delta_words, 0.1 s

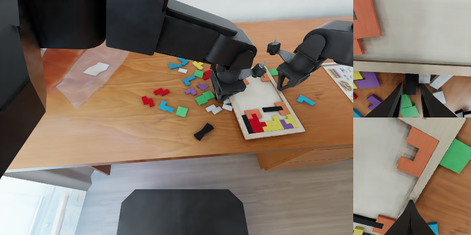R 335 390 337, -1 100 1, 84 0 54, 0. L 136 396 306, 0 100 0, 20 0 -98, 26. Base. Camera 409, 0 87 50, 100 0 0

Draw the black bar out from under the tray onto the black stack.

R left 2 down 6 near 1 tipnear 1 L tipaway 0 close 21 B500500500
